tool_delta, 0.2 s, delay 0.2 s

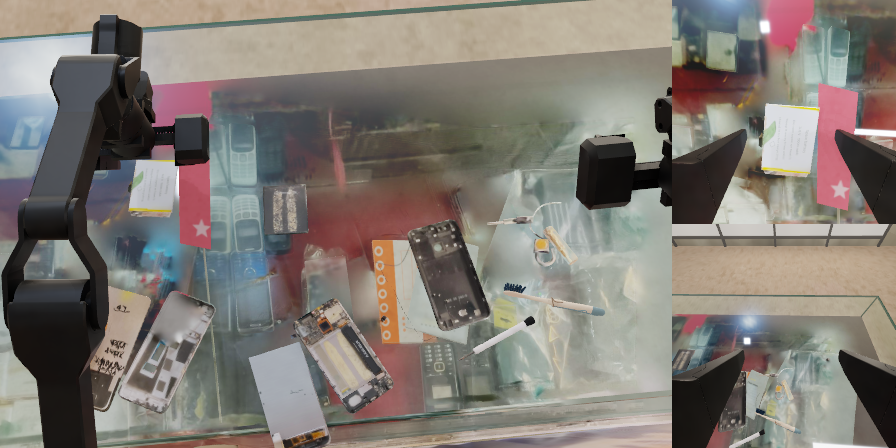R 305 621 381, -10 63 77, 99 1 12, 86. L -258 877 503, -1 99 17, 100 0 6, 80. Camera 920, 0 91 42, 100 0 0

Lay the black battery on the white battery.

R500500500 L482575495500497500499
